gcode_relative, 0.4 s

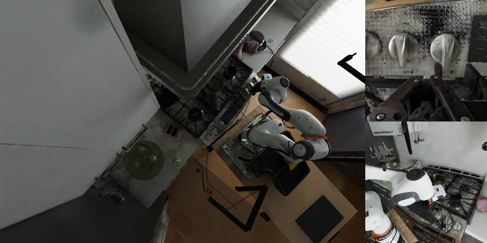R 303 -195 105, 33 7 -94, -22 98 0, 34. Camera 247 560 1503, 14 -11 -98, -62 -78 0

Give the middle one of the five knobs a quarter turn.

G91 G1 X2.0 Y-0.6 Z-13.4 A0.0 B0.2 C0.1 S34.6
